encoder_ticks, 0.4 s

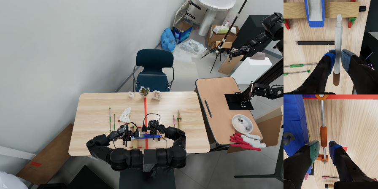R joints 44 19 -78 72 37 32 -73, 255 -80 42, -2 -9 -100, 100 -3 -1, 13. L joints -45 -55 73 117 -54 -32 77, 187 131 140, -3 -9 -100, -100 4 3, 9. Camera -97 46 1329, 49 -3 -87, -4 -100 1
2547,2269,1163,2868,2468,2416,1213,13,1540,1417,2879,3375,1438,1681,2920,9

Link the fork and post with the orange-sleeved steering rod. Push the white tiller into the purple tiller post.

2566,2381,1210,3069,2564,2395,1132,13,1485,1439,2866,3406,1350,1717,2998,0
